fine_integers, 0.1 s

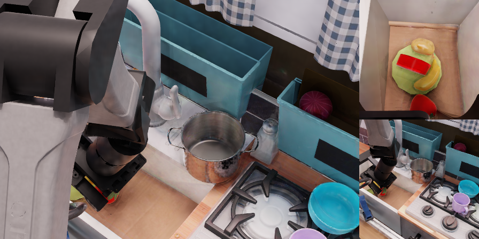R 299 202 -72, -3 49 -87, 100 3 -2, 60. Camera -1 -172 673, 51 39 -77, 60 -80 0
29938,20223,-7233,-19018,-19403,-4756,5960

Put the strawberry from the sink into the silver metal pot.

30524,20225,-7693,-19056,-19344,-4944,5906
